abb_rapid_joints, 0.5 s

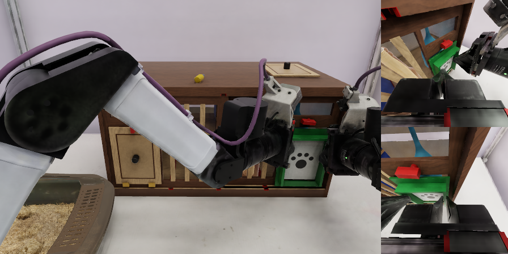R joints 3 79 22 43 2 1, 382 -294 125, 97 1 -23, 1 -100 0, 7. L joints -56 127 80 43 -8 -1, 371 -203 155, 66 -74 -6, -75 -67 1, 0. Camera -145 6 425, 92 2 -40, 2 -100 0
T_ROB_R: MoveAbsJ [3.1,78.6,21.9,43.0,1.8,0.6], vmax, fine, tool0;
T_ROB_R: g_MoveTo 6.9;
T_ROB_L: MoveAbsJ [-56.0,126.6,80.1,43.0,-8.0,-1.2], vmax, fine, tool0;
T_ROB_L: g_MoveTo 0.0;

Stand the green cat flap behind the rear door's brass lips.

T_ROB_R: MoveAbsJ [3.0,78.3,22.7,41.5,1.6,0.5], vmax, fine, tool0;
T_ROB_R: g_MoveTo 25.7;
T_ROB_L: MoveAbsJ [-55.2,127.7,81.4,41.3,-6.7,-0.7], vmax, fine, tool0;
